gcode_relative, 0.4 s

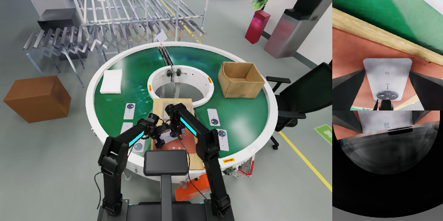R 400 -53 85, -1 -1 -100, 96 27 -1, 12. L 372 41 71, 17 -37 -91, 90 44 -1, 74. Camera -104 27 922, 64 -2 -76, -1 -100 2

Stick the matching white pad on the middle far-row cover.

T1 G91 G1 X0.4 Y-0.8 Z-8.1 A0.0 B0.0 C0.0 S0.0
T2 G91 G1 X-0.3 Y0.5 Z0.0 A0.0 B0.0 C0.0 S58.2
